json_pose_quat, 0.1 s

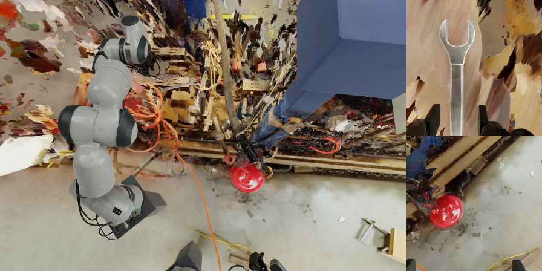R 346 -308 1244, 46 -1 -89, 1 -100 2, 89. L 486 697 1049, -2 -1 -100, 90 44 -2, 40. Camera 297 -1 2101, 18 22 -96, 78 -62 0
{"right": {"position": [0.346, -0.308, 1.244], "rotation": [0.008, 0.971, 0.005, 0.239], "gripper": 0.089}, "left": {"position": [0.486, 0.697, 1.049], "rotation": [0.003, -0.528, -0.849, 0.010], "gripper": 0.040}}

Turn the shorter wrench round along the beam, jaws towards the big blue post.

{"left": {"position": [0.489, 0.695, 1.040], "rotation": [-0.001, -0.526, -0.851, 0.002]}}
